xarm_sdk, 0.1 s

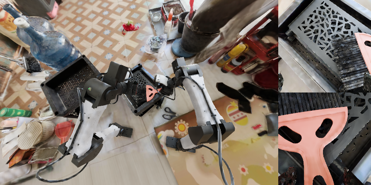R 320 -25 206, -9 52 -85, 99 -4 -13, 59. L 274 168 310, 48 -2 -88, -3 -100 1, 94. Camera 89 16 777, 31 15 -94, 19 -98 -10
right.set_servo_cartesian([320.2, -25.1, 206.2, -171.0, -30.8, 83.1])
right.set_gripper_position(529)
left.set_servo_cartesian([274.0, 167.7, 309.8, 179.4, -28.6, -1.4])
left.set_gripper_position(850)

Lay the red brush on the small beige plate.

right.set_servo_cartesian([318.1, -25.4, 208.1, -170.5, -31.4, 82.8])
right.set_gripper_position(523)
